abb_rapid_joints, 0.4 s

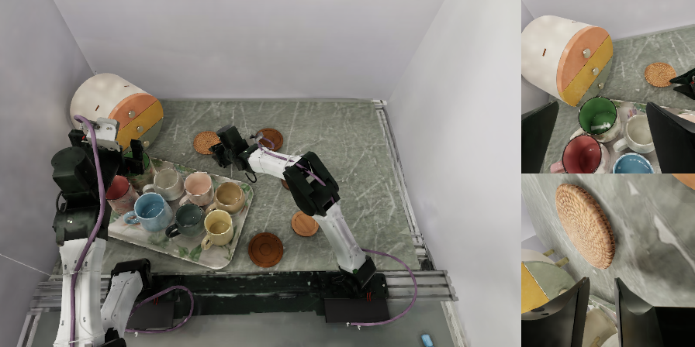R joints 43 138 101 -7 10 99, 463 124 40, 65 35 -67, -59 -33 -74, 25. L joints 8 41 53 -21 11 12, 283 320 332, 99 -5 -15, -8 -98 -16, 92. Camera -177 5 958, 51 -4 -86, -2 -100 4
T_ROB_R: MoveAbsJ [42.8,137.9,101.1,-6.6,10.0,98.9], vmax, fine, tool0;
T_ROB_R: g_MoveTo 25.0;
T_ROB_L: MoveAbsJ [8.0,40.9,52.5,-20.8,11.0,11.9], vmax, fine, tool0;
T_ROB_L: g_MoveTo 92.0;

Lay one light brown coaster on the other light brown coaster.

T_ROB_R: MoveAbsJ [42.1,131.8,98.1,-8.9,9.9,96.9], vmax, fine, tool0;
T_ROB_R: g_MoveTo 24.8;
